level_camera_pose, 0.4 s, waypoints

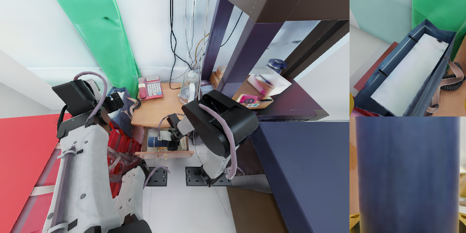R -36 628 189, -40 92 -3, -1 3 100, 66. L -316 336 277, -44 53 72, 85 0 52, 92. Camera 914, 0 85 52, 100 1 0
R491657297460592497499503600066 L421584319456553572585500552092

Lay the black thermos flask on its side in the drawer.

R493658297464593499501502600025
